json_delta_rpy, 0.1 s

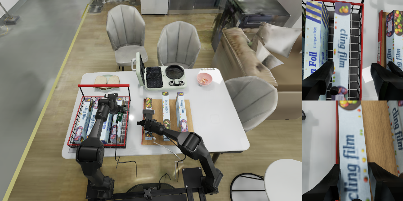R 377 39 71, 52 4 -85, -4 -100 -7, 41. L 401 231 194, 36 -10 -93, -6 -100 8, 62. Camera -118 30 1055, 57 -1 -82, -4 -100 -1

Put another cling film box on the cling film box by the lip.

{"right": {"position": {"x": -0.2, "y": -0.1, "z": -0.4}, "rotation": {"roll": 0.0, "pitch": 0.1, "yaw": -0.2}, "grip": 0.26}, "left": {"position": {"x": 0.0, "y": -0.2, "z": 0.4}, "rotation": {"roll": -0.2, "pitch": 0.0, "yaw": -0.2}, "grip": 0.75}}
